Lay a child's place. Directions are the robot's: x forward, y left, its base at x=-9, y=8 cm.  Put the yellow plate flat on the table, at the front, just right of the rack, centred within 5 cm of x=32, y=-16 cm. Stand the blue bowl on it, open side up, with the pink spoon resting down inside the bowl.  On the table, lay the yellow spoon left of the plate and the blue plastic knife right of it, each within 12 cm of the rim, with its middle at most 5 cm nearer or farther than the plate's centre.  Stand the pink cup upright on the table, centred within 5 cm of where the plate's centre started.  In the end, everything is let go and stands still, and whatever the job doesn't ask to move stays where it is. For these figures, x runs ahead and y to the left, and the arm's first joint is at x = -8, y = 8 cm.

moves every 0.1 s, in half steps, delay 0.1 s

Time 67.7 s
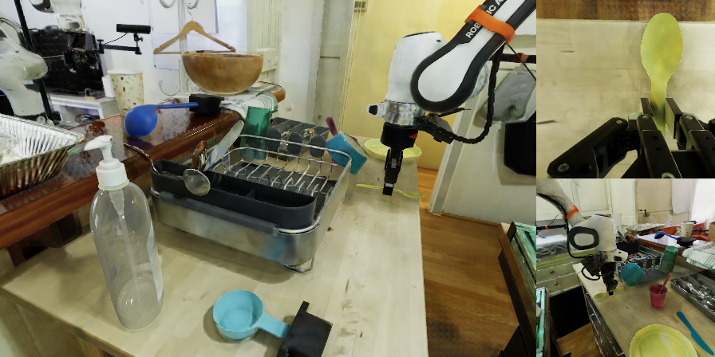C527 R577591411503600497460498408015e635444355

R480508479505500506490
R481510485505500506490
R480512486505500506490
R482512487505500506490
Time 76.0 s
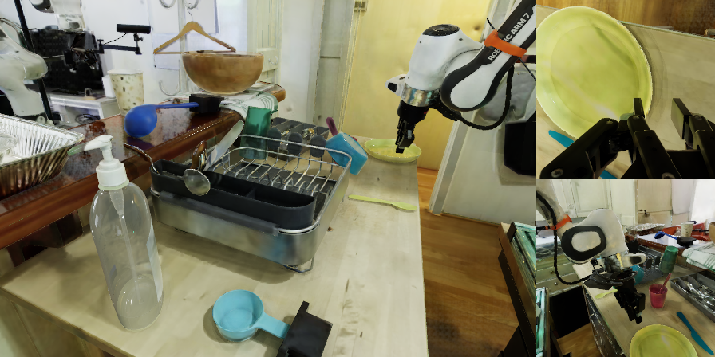C527 R604582465510593536477537410028e639446368

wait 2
R503516507
R505530513
R504530512
R501534516
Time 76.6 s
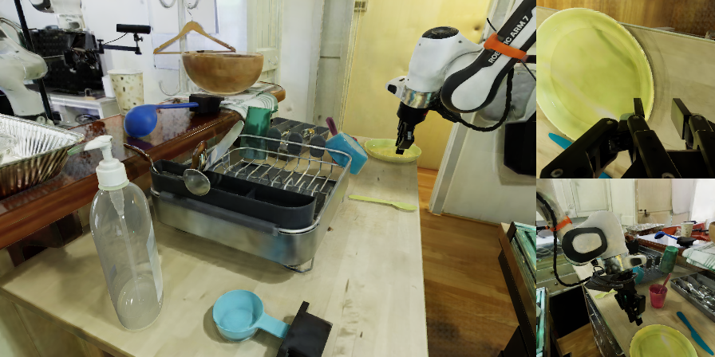C527 R605583466510593536477537410028e639447369

R499532516
R499530516
R498528513
R496524512
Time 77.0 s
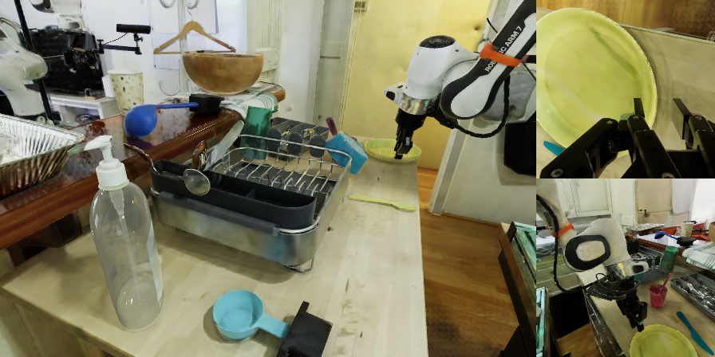C527 R606588468510593536477537410028e638449374

R496516509
R496514509
R497514508
R497516508
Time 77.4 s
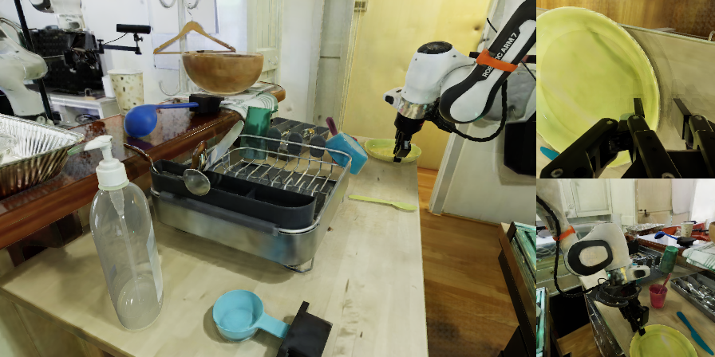C527 R606591469510593536477537410028e637451377

R495514507
R494510505
R493504503
R492500501
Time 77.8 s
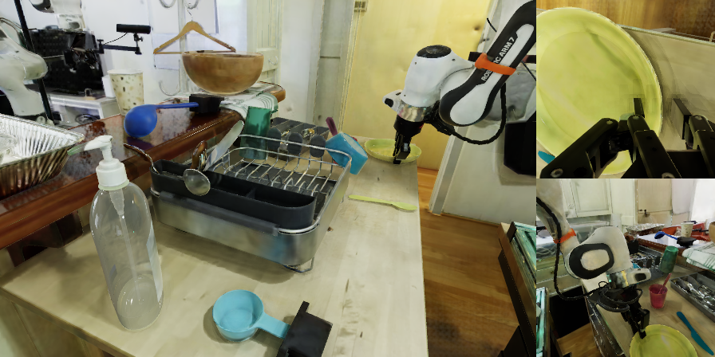C527 R606593470510593535477537410028e636452379

R493498500
R493498500
R494498498
R494500498
R494500498
R494500498
R494500498
R494500498
R496500499
hold
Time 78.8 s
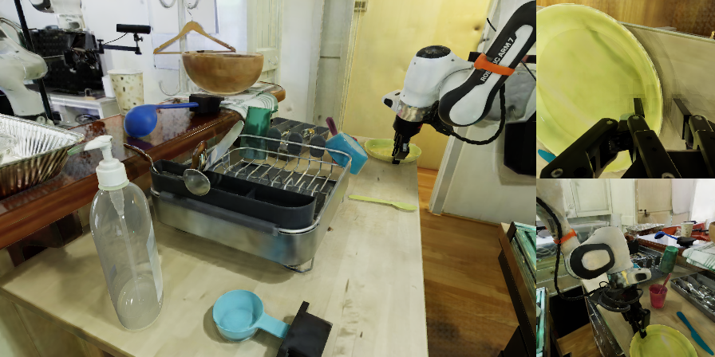C527 R605593470510593536477537410028e636452379

hold
R500500500500500500472
R500500500500500500472
R500500500500500500476
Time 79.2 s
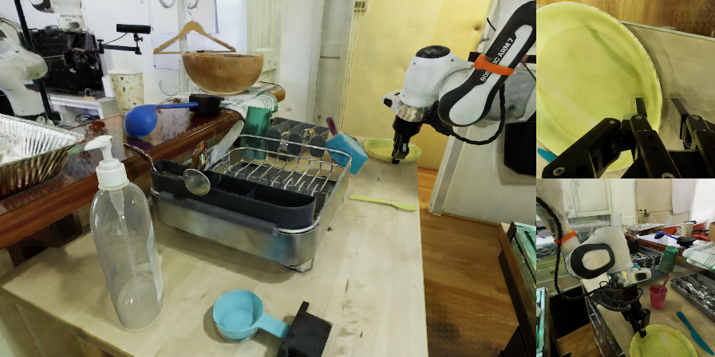C527 R605593470510593536477537410020e636452379

R500500500500500500485
R500500500500500500495
hold
hold
